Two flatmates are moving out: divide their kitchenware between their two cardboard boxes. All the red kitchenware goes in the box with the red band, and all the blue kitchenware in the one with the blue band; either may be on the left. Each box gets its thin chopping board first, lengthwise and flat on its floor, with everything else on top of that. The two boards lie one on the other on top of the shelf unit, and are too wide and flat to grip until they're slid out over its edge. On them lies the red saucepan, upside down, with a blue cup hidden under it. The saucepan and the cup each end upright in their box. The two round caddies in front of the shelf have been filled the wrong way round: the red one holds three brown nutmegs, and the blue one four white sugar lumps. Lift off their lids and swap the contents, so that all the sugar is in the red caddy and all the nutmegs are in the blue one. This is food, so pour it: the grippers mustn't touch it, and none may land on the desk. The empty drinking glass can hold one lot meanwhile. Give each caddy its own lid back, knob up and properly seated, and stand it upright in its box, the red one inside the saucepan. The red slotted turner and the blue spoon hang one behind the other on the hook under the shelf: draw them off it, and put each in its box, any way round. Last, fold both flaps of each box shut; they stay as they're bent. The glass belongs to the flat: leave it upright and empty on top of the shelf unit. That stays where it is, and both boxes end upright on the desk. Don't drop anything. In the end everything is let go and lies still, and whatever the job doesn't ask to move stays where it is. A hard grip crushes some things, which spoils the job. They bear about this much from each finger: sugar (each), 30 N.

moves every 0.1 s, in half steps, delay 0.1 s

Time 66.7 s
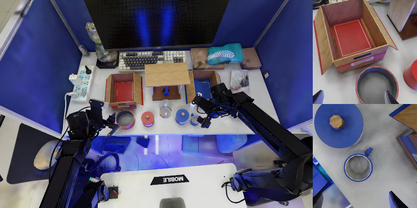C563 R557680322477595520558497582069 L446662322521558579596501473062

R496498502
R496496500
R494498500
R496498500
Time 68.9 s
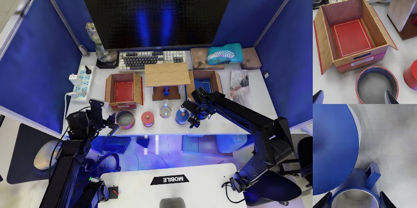C563 R553700324494600508563498578049 L446662322521558579596501473062

R506500498498502496487
R506496498498500496487
R506462500498502496490
R504430502
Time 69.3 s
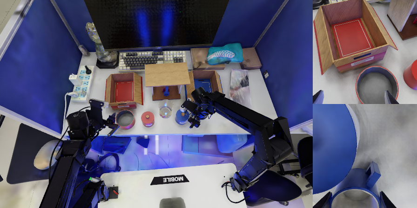C563 R553698324495600506563498578049 L446662322521558579596501473062

R511394515500512500490
R519378523500522500490
R535394548498542500490
R544416565496556500490
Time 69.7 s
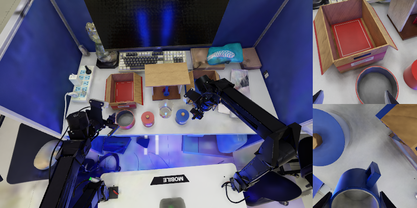C563 R555680329495599509570497571049 L446662322521558579596501473062

R551456577494568498490
R551478579494570498490
R551492583496572500490
R551496587498572500490
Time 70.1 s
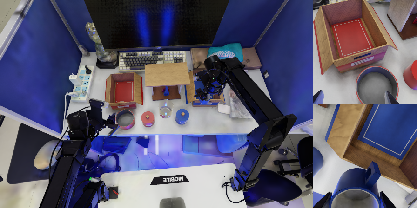C563 R563672348499600509595498533049 L446662322521558579596501473062

R544514573498562500490
R535534558498552500490
R518554527498530500490
R508566508500514500490
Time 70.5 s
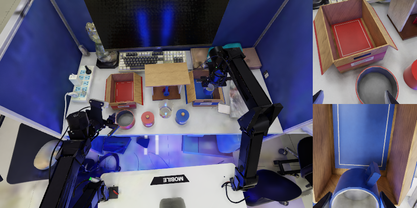C563 R569677359502600508600498503049 L446662322521558579596501473062

R500568494
R498560494506502500490
R496550496508500500490
R496546500506500500490
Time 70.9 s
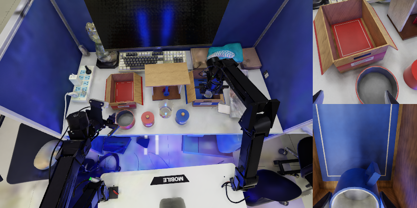C563 R570691356502600505600498499049 L446662322521558579596501473062

R498528504
R500514506
R500508506
R500506504
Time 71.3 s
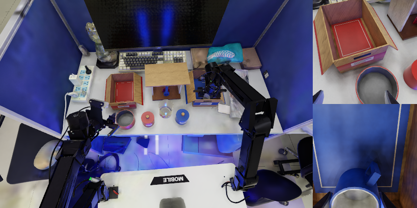C563 R570698356502600507600498499049 L446662322521558579596501473062

hold
hold
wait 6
R500500504502500500514
R500500504502500500509
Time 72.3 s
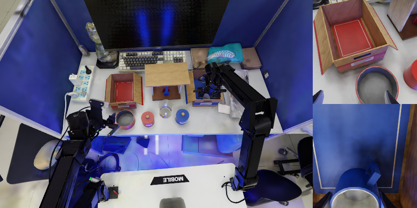C563 R570698356502600507600498499052 L446662322521558579596501473062

R500484502502500500506
R502466498
R500432496
R500404494
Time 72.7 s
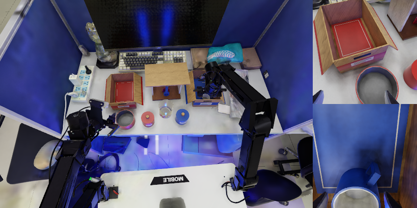C563 R570695357502600508600498499058 L446662322521558579596501473062

R496388472504500498500
R491388449504500498500
R452422459528498500477
R419460479550498501477
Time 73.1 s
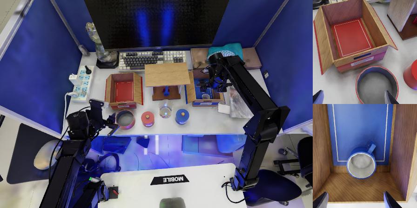C563 R567675351503599515600498499049 L446662322521558579596501473062

R393486506566498502487
R392490524572500504500
R398490528574502504500
R398486528574502506500
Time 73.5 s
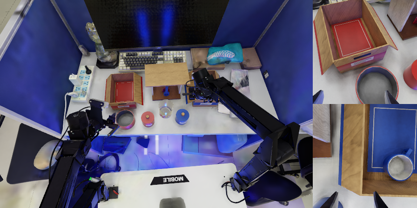C563 R549677349501588547600497503036 L446662322521558579596501473062

R396482526576502507500
R396480524576502507500
R398478524576504507500
R399480522574504506500
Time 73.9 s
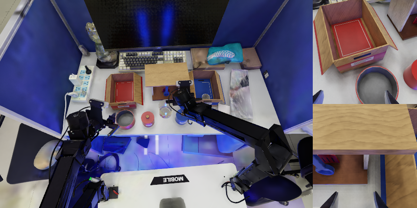C563 R529680351498560580600498504036 L446662322521558579596501473062

R423478517560502506500
R445474513546502507500
R475474511526504506500
R494482508512504503500
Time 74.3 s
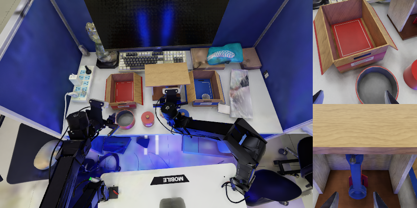C563 R514680354496531595600500504036 L446662322521558579596501473062

R500486504506502500500
R500490504
R502492504
R502492504
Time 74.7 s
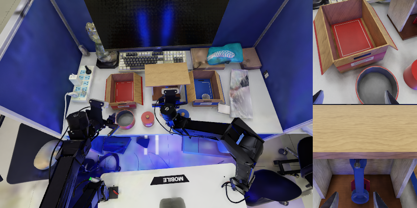C563 R514679354497529596600500504036 L446662322521558579596501473062

R502494502
R500494502
R500496502
hold
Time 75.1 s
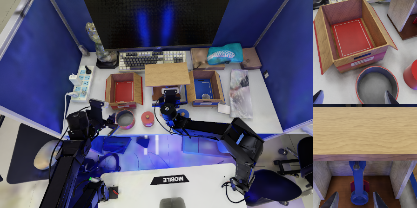C563 R514678354497528596600500503036 L446662322521558579596501473062

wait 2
R499506518
R500512536
R499518548
R495516550
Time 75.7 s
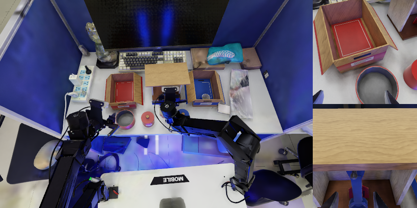C563 R515680360499528596600499501036 L446662322521558579596501473062

R492510536
R493508520
R494506508
R494504506
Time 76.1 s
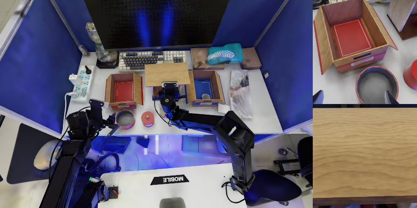C563 R515681365498528596600500502036 L446662322521558579596501473062

R494502504500498502463
R494502502500498500463
R496504500498498500478
R498504500498498500484
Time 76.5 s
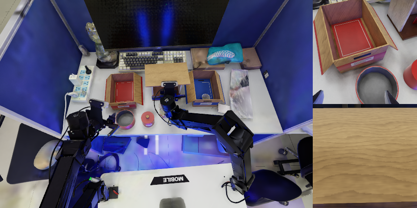C563 R514681366498528596600500502016 L446662322521558579596501473062

R498504500498498500484
R496504498498498500484
R496500496
R498498496
R499494484
R500488472
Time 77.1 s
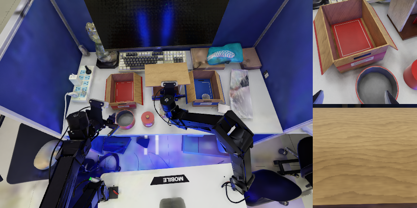C563 R514681365498528596600499502016 L446662322521558579596501473062

R500488462
R502490460
R506494468
R501494476
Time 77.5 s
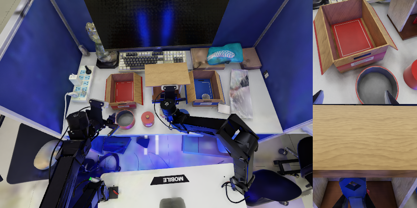C563 R514681358497530595600498504016 L446662322521558579596501473062

R517490487 L518502505504498500474
R533484492 L538504508506496500474
R559472491 L571506518512488499485
R577460491 L595506526516482497500
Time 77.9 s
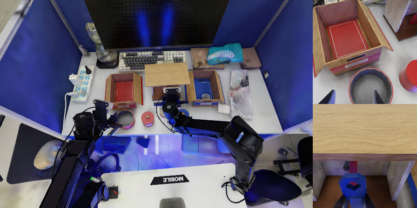C563 R518680356497530595600498503016 L452663323521556580596503473037

R575422486 L606508532520478495500
R563396482502502504490 L604506538522474493500
R569408480489518509490 L599506546522474493500
R585442483475536515490 L597504552520474493500
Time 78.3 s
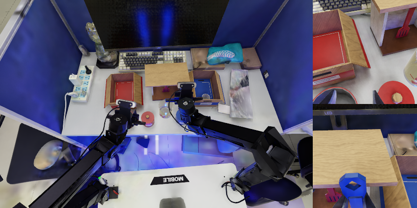C563 R532664354499528596600502501016 L474668328515549586598505481036

R591482491465550518490 L594500564522476493500
R590504495463556520490 L594502568522478493500
R586516505463558520490 L588506573520478493500
R585518515465560520490 L588506575518480493500
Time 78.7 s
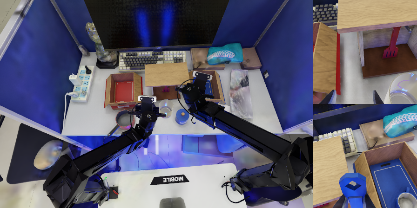C563 R547658355523550584594512467016 L496672341504537593600504494036

R586516529465560522490 L584508575518480493500
R586514539465560522490 L584510573518482495500
R581516549465558522490 L563508558514486497500
R577516553463556522490 L544502541510488497500
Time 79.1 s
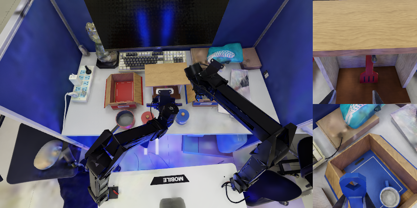C563 R560658364540567562576514436016 L511676353498529596600503502036

R562514538469544516490 L517496521506492498500
R549514519475532513490 L502494506504494498500
R522508499484516505490 L496494502
R509506490490506501490 L496494502
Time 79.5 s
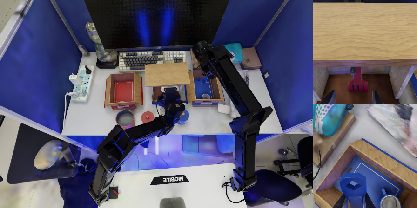C563 R570659373545580540555510417016 L516676357495527596600502505036

R503502490 L496494502
R500500494 L496494500
R502500494 L498496500
R502502494 L500496500
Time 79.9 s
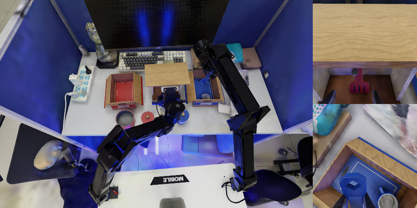C563 R570659373545581537554508416016 L515676357494526596600502506036

R502502496
hold
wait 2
R502514500496500502490 L498508528
R502528504492500506490 L499516556
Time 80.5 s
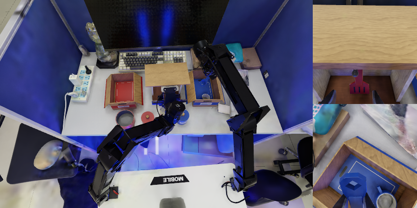C563 R570660372546581536554507416016 L516675358494525597600500507036

R502562508483500511490 L495524576
R503586510475500517490 L495526578
R504594508473498522490 L499520552
R502590504472496524490 L500516526498504504500
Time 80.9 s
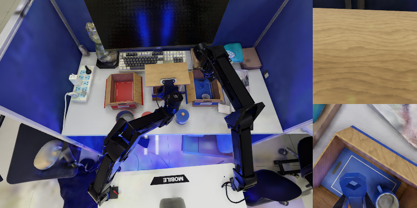C563 R571674374539589524553500415016 L514679372492525596600500508036

R500576502478496525490 L505510510498504504500
R496568498482498525490 L504504508
R494562498484498525490 L502504504498504502464
R494564500486498527490 L500506502498504502464
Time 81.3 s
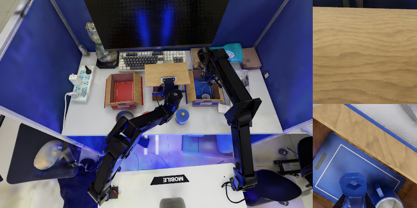C563 R572685373527595514553497415016 L515680373493525597600500507030

R496556498486498525490 L500506502498502502478
R496544500489498523490 L500504502500502502483
R494528500491496515490 L500504500500502502483
R494518500495496512490 L500504500500502502483
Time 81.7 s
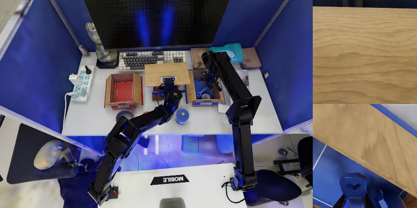C563 R572695373513599505553497415016 L515680373494525597600501507018

R494506500498498506490 L500500498
R494502500 L502496496
L501494478
L500490462
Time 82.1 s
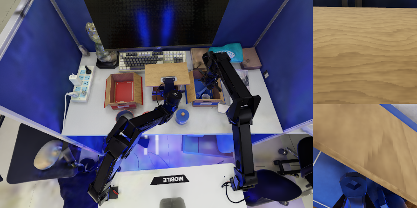C563 R572696373512599504554497416016 L515680372494525597600501506018

L501490450
L501490448
L501490452
L501490454
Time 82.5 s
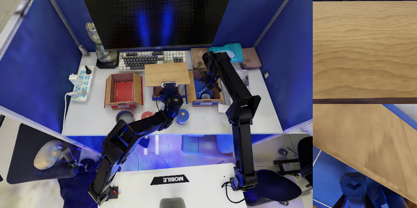C563 R572696373511599504554497416016 L515679363494526596600503505018

L500490464
L500494470
L483492485
L468484492
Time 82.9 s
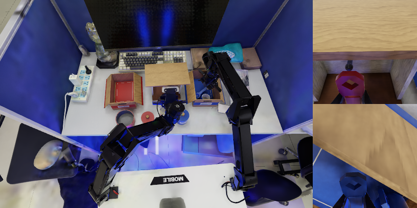C563 R571696373511599504554497416016 L515680357495527596600503505018

L444470493
L426460492
L427424488500498496490
L437396484
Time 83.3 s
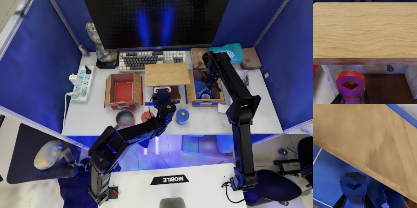C563 R571696373511599504554497416016 L503673356493526596600502507017

L427406478488484493490
L409436475477470489490
L395478476467456484490
L391500477463448480490
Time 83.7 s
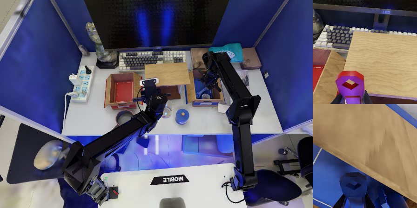C563 R571696373511599504554497416016 L489657353482536591598495521017

L392514490461446480490
L392514498461444480490
L395518514461446478490
L401520522461446478490
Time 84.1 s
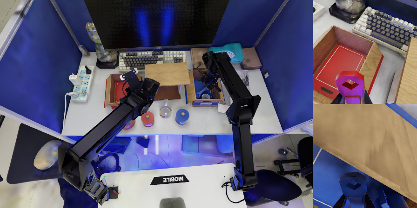C563 R571696373511599504554497416016 L470657355461559571584491554017

L402518534461448478490
L402518538459448480490
L422516525467460484490
L442516507473470490490
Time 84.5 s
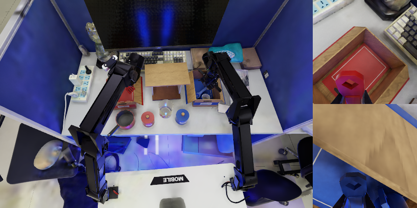C563 R571696373511599504554497416016 L452658366452577543561494579017

L476508495482484495490
L491506485490494499490
L497504486494498502490
L498496492
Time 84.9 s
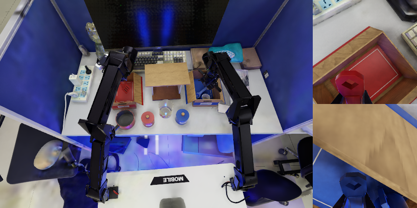C563 R571696373511599504554497416016 L449660367452581534556498583017

L498492494
L498496494
L498496494
L498496496
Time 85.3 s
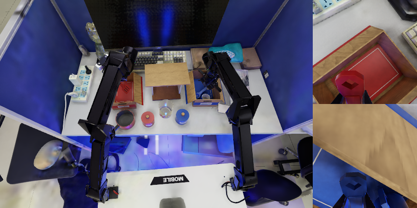C563 R571696373511599504554497416016 L450660366452581534556498583017

L496498498
L496496500
L498496500
L498496500
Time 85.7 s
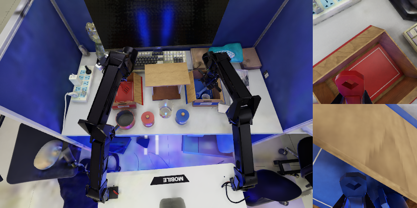C563 R571696373511599504554497416016 L449659366452581534556499583017

hold
hold
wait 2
R500500500500500500514 L498516502498500498490
R500498500500500500514 L498532502496500496490
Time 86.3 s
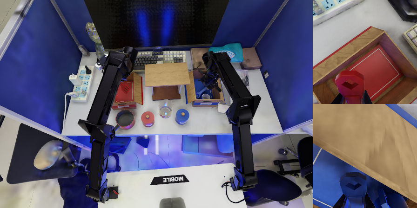C563 R571696373511599504554497416017 L449660366451581533556499583017

R500498500500500500512 L498562506492500492490
L497582510491502487490
R500476502504500500500 L497592510489502483490
R500454502508500502500 L501588510489502481490
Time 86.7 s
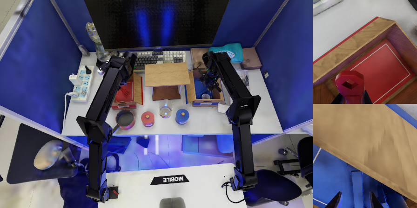C563 R571695372511599504554497416029 L447674366455585527555503583017

R501412490512500503500 L504576506487502477490
R501374482514500503500 L506574502485504475490
R489382453512482499507 L506576496484504473490
R474414426506466496507 L506574496484504473490
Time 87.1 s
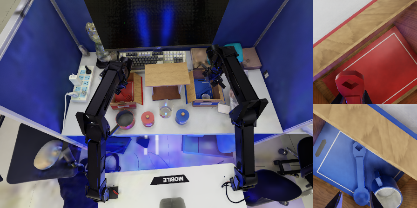C563 R571680370509599510555503417030 L447684366465591521555502583017

R456456427508446494500 L508562496483502475490
R449482443512434495500 L508554496485502477490
R449498449514430495500 L508538494489502483490
R447500451516430495500 L508524496493504488490
